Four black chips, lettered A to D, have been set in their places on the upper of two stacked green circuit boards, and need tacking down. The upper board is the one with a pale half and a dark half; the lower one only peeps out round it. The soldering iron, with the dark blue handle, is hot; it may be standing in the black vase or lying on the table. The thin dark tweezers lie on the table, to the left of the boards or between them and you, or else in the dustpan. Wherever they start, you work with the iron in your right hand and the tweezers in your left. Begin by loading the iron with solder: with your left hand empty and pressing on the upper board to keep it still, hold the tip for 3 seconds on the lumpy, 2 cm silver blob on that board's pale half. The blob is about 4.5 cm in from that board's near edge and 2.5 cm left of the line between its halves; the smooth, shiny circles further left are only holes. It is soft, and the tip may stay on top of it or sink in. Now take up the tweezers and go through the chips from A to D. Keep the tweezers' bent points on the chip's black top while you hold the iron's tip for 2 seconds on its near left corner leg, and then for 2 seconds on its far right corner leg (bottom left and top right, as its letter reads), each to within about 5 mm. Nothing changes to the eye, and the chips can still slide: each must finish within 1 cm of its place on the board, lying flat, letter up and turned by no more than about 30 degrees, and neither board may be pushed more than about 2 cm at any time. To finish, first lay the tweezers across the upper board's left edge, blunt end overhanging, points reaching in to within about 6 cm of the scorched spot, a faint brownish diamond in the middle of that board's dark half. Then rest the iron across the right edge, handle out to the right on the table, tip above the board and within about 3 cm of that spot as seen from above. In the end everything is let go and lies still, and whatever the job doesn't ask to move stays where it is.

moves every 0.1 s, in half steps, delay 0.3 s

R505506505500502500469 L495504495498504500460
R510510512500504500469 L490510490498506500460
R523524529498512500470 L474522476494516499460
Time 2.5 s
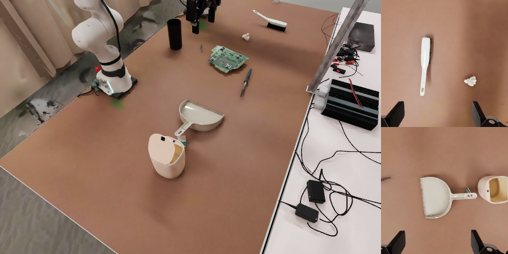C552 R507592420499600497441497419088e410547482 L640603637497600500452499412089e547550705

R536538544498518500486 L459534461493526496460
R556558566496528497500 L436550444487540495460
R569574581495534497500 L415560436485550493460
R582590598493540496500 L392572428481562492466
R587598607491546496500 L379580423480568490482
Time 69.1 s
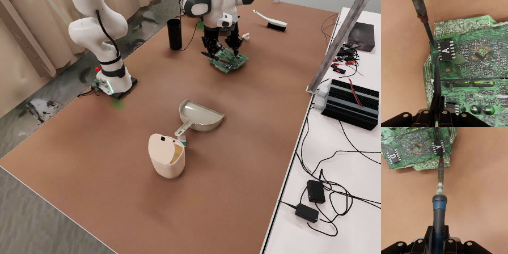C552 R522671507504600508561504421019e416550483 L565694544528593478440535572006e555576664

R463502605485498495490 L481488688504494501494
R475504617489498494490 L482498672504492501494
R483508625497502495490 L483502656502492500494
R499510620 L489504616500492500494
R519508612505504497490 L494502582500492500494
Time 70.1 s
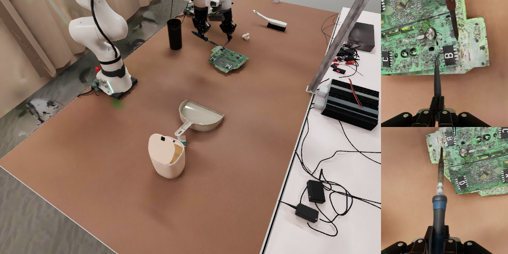C552 R512671551502600505562503422019e409551518 L560694583526594479440533573006e548557684

R537498509 L504502511
R533494509505498495490 L502502509
R529492510507498495490 L500502508
R529490510507498495490 L500502508
R529490510507498495490 L500502508
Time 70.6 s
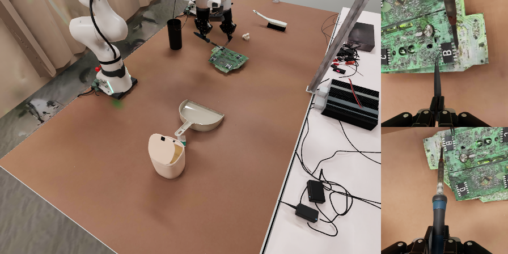C552 R514675552502600502561500421019e410554525 L561695583527594479441533573006e548557684

R529488510507498495490 L501500506
R531486510507498495490 L501498504
R531486510507498493490 L502496502
R531484510505498493490 L500496502
R531484510505498493490 L500496500
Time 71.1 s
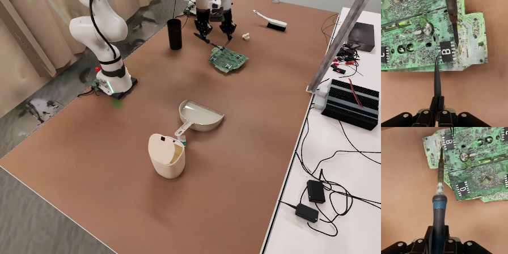C552 R514676552501600502561501421019e410554526 L561696584527594480439533572006e548557684

R527486507505498495490 L500496502
R522490502 L502496502
R513494496 L502496502
R505498497 L504496503
L502496502
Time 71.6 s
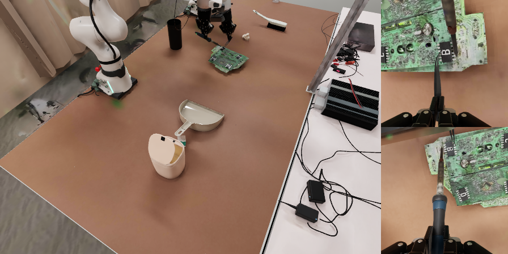C552 R517674554503600505562502422019e411555527 L560696584527594480439533572006e548557684

L502496502
hold
R496500501
hold
hold
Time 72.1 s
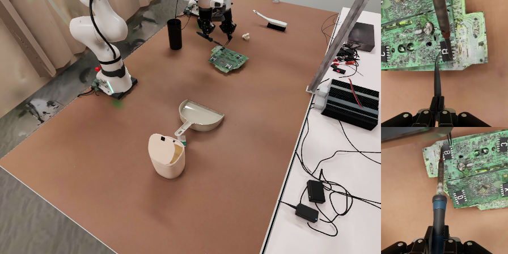C552 R518674553504600505562501422019e411555528 L561695584528594479439534572006e547557685

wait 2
R496500501
R496500501
R496500501 L498504498
R496502499 L498506500
R496504499 L498510500
R496506499 L498514500
R496510499 L498516500
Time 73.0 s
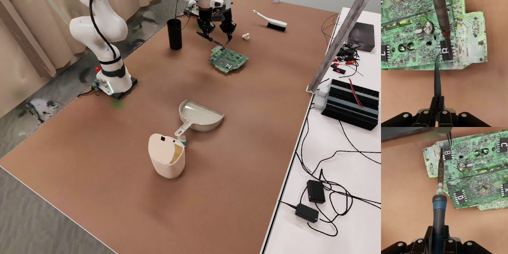C552 R518674554504600505562501422019e411555528 L561695585528594479439534572006e547557685

R496512497 L498516500
R496514497 L496516497
R498514498 L496514497
R500514498 L497514495
R500514498 L497514495
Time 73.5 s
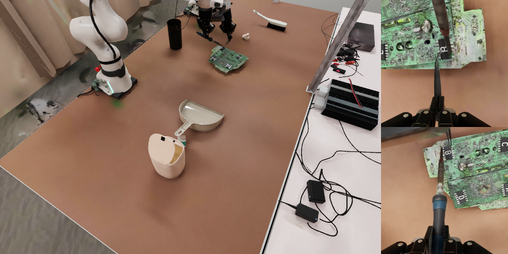C552 R517674554504600506562502421019e411555528 L561696585529594479439534572006e547557685

R502512498 L497514495
R502512498 L495514495
R502512498 L495514495
R502514498 L495514495
R502512498 L497510493
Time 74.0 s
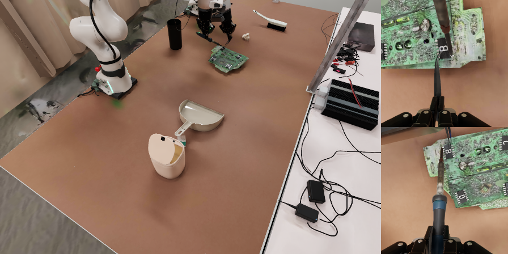C552 R517675554503600506562502421019e411556529 L561696586529594479439534572006e547557685

R505510497 L501506494
R507508497 L504500493
R507506497 L504498493
R507504497 L501498494
R504502499 L501498496
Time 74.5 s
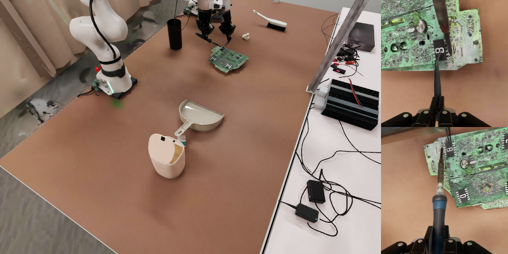C552 R517676554503600505562502422019e411556529 L560698586527594480439533572006e548558684

hold
hold
hold
hold
L502500502
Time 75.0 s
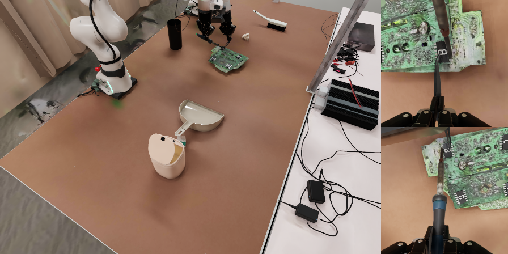C552 R518677554504600505562502422019e412556530 L560698585527594479439534572006e549558683

L502502502
L502504502
L502504502
L502504502
L504504503
L504504503
L504504503
L504504503
L504504503
L504504503
L502504502
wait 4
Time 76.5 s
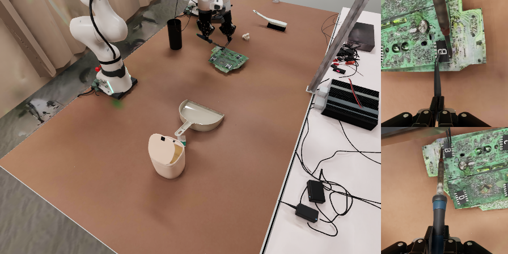C552 R518677554504600505562502422019e411556529 L561698585528594479439534572006e549558683

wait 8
R500492500
R500486500
R498476502
R495466503
R490460498
R486458489
R484466470
R482474456
R487488451
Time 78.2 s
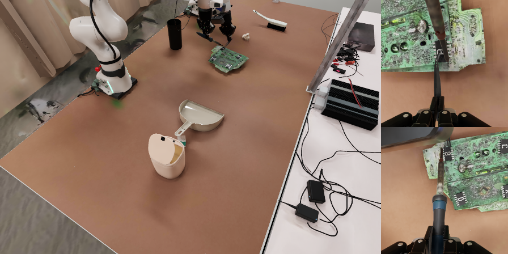C552 R518673554506600506562501422019e410555528 L561699585528594480439534572006e549558683

R493500452
R495506464
R497510473
R499510484
R500510490
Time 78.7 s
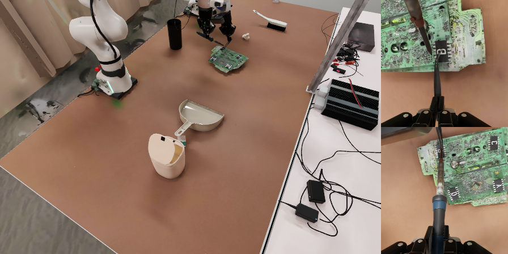C552 R518671548505600506561502421019e410553525 L561699585528594480439534572006e549558683

R500510492
R502510492
R502508492
R504506493
R505506493
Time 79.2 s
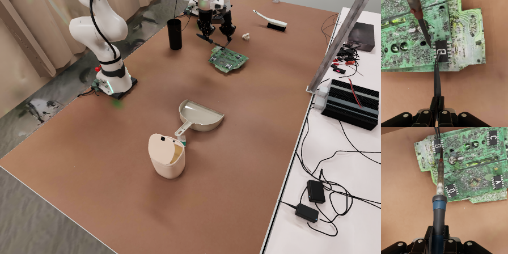C552 R518673546504600506561502421019e410553524 L561699585528594480439534572006e549558683

R505504495
R505504493
R505502495
R505500495
R505500497
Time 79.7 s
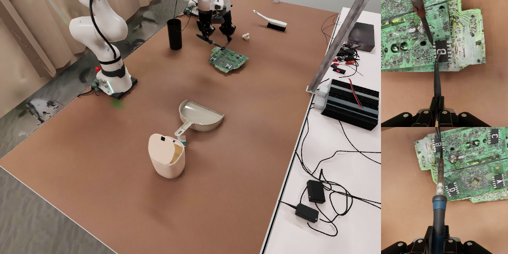C552 R517674546504600506562503421019e411553524 L561699585528594480439534572006e549558683

R504498499
R504498501
R504498499
R504498499
R504498499
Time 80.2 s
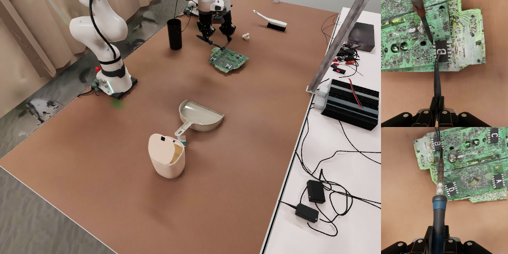C552 R518674546504600506562502422019e411554524 L561699585528594480439534572006e549558683

R502498498
hold
hold
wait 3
R498500498
R498502498
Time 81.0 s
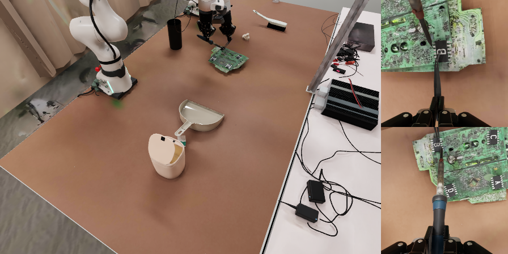C552 R518674545504600505562501422019e411554525 L561699585528594480439534572006e549558683

R498504498
R498508498
R496510497
R496512499
R496510499
R496510501
R498508502
R498508502
R498508502
R497508504
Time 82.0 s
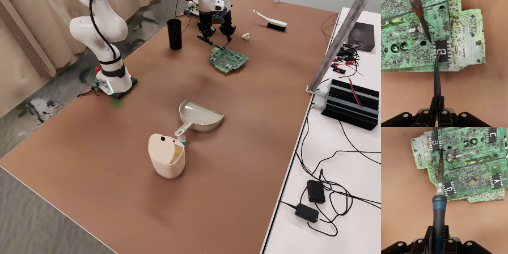C552 R518675545504600504562501422019e411554526 L561699585528594480439534572006e549558683

R497508504
R497508504
R499506504
R499506504
R500504502
hold
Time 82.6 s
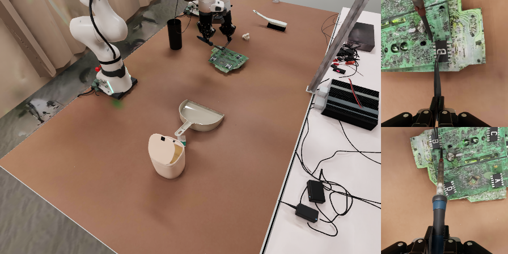C552 R518676545503600504562501422019e412554526 L561699585528594480439534572006e549558683

hold
hold
hold
L500500500
L500502500
